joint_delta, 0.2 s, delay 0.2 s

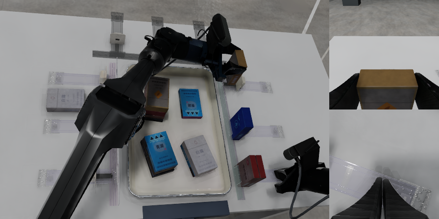R joints -1 71 -7 43 10 -65, 173 -278 17, 37 12 -92, 35 -94 2, 0. L joints -31 154 -131 -87 57 104, 451 -169 121, 1 -98 -22, -100 -2 1, 55. Camera -8 199 719, 45 -23 -87, -9 -97 21

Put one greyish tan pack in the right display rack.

R502502510499506503500 L482550427536482462494
